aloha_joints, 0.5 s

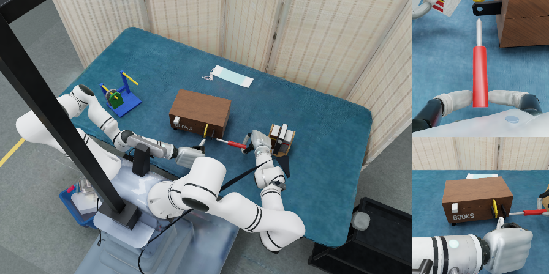R joints 6 -95 60 -90 32 10 -136, 395 -226 72, -11 63 -77, 99 11 -5, 17, tips -2 97 118, -15 113 148, -15 87 76, -34 78 72, -51 80 66. L joints -47 -110 -17 -101 44 31 151, 283 -62 63, 55 9 -83, -6 -99 -15, 7, tips 0 96 114, 21 109 145, 21 87 84, 37 78 73, 54 80 67. Camera -237 -341 1155, 48 22 -85, 42 -91 1
[-0.821, -1.923, -0.291, -1.758, 0.760, 0.537, 2.637, 0.07, 0.000, 0.096, 0.114, 0.021, 0.109, 0.145, 0.021, 0.087, 0.084, 0.037, 0.078, 0.073, 0.054, 0.080, 0.067, 0.102, -1.656, 1.046, -1.576, 0.560, 0.182, -2.370, 0.16, -0.002, 0.097, 0.118, -0.015, 0.113, 0.148, -0.015, 0.087, 0.076, -0.034, 0.078, 0.072, -0.051, 0.080, 0.066]

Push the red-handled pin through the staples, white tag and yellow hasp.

[-0.957, -1.948, -0.316, -1.726, 0.581, 0.593, 2.615, 0.00, 0.000, 0.096, 0.115, 0.021, 0.109, 0.145, 0.021, 0.087, 0.084, 0.037, 0.078, 0.073, 0.054, 0.080, 0.067, 0.163, -1.601, 1.016, -1.570, 0.612, 0.165, -2.351, 0.00, -0.002, 0.097, 0.118, -0.015, 0.113, 0.148, -0.015, 0.087, 0.076, -0.034, 0.079, 0.072, -0.051, 0.080, 0.066]
